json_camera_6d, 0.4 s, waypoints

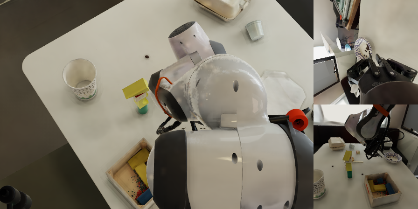R 223 90 1107, 49 74 45, -51 -18 84, 22. Camera 1125, 0 -37 -93
{"arm": {"position": [0.223, 0.090, 1.107], "rotation": [-0.709, 0.645, -0.286, -0.505, -0.181, 0.844], "gripper": 0.022}}

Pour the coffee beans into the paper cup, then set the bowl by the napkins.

{"arm": {"position": [0.227, 0.086, 1.103], "rotation": [-0.709, 0.655, -0.262, -0.479, -0.174, 0.861], "gripper": 0.022}}
